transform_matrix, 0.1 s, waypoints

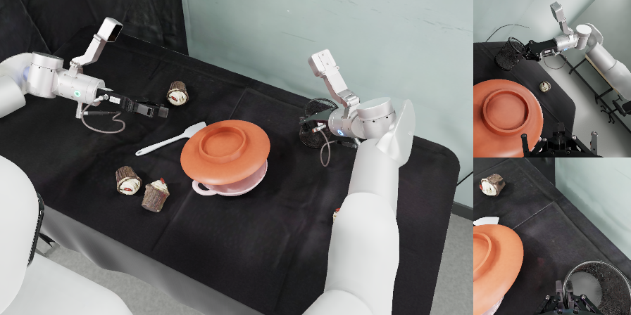R 655 -104 136, 38 58 -72, 83 -55 0, 6. L 461 152 229, 25 -95 -17, -64 -29 71, 0. Camera 73 -227 871, 47 25 -84, 47 -88 0
right matrix: 0.401 0.834 0.378 0.655 0.603 -0.551 0.577 -0.104 0.690 -0.003 -0.724 0.136; gripper: 0.006
left matrix: 0.724 -0.643 0.250 0.461 0.067 -0.295 -0.953 0.152 0.687 0.707 -0.171 0.229; gripper: 0.000

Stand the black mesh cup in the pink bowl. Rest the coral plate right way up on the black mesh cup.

right matrix: 0.404 0.832 0.379 0.655 0.604 -0.554 0.573 -0.104 0.687 -0.003 -0.727 0.135; gripper: 0.000
left matrix: 0.721 -0.644 0.254 0.461 0.061 -0.307 -0.950 0.153 0.690 0.700 -0.182 0.225
